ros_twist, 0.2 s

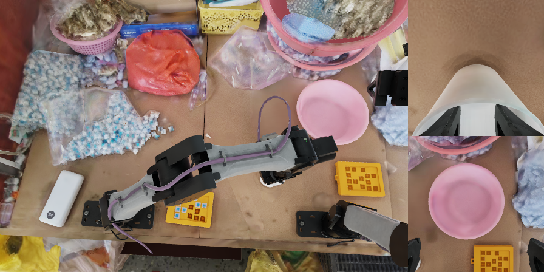R 276 -342 300, 46 0 -89, 1 -100 0, 90. L 132 -130 54, -1 -1 -100, 30 -95 1, 27. Camera -30 53 842, 32 2 -95, 5 -100 0

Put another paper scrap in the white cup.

right_twist: {linear: {x: 0.000, y: 0.000, z: 0.000}, angular: {x: 0.00, y: 0.00, z: 0.00}}
right_gripper: {position: 0.090}
left_twist: {linear: {x: -0.001, y: 0.004, z: 0.140}, angular: {x: 0.01, y: 0.00, z: 0.01}}
left_gripper: {position: 0.028}
